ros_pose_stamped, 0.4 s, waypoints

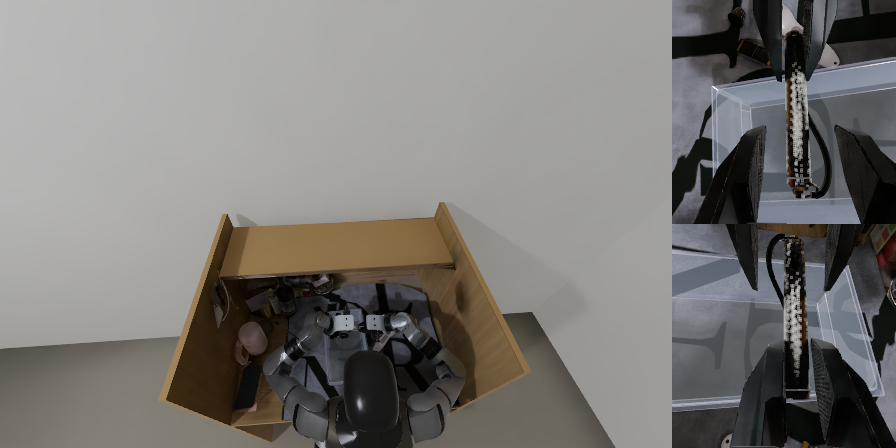R 288 -8 154, 11 82 -56, 97 2 22, 13. L 281 39 164, 17 -62 -77, -98 -1 -21, 41. Camera -93 65 1111, 69 2 -72, 1 -100 -2
right_pose: {position: {x: 0.2877, y: -0.0075, z: 0.1541}, orientation: {x: -0.579, y: -0.668, z: -0.390, w: 0.256}}
right_gripper: {position: 0.0133}
left_pose: {position: {x: 0.2808, y: 0.0389, z: 0.1640}, orientation: {x: 0.645, y: -0.685, z: 0.300, w: 0.159}}
left_gripper: {position: 0.0407}

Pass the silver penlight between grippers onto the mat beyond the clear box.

right_pose: {position: {x: 0.2887, y: -0.0076, z: 0.1562}, orientation: {x: -0.580, y: -0.667, z: -0.391, w: 0.256}}
right_gripper: {position: 0.0000}
left_pose: {position: {x: 0.2856, y: 0.0353, z: 0.1614}, orientation: {x: 0.645, y: -0.684, z: 0.305, w: 0.153}}
left_gripper: {position: 0.0000}
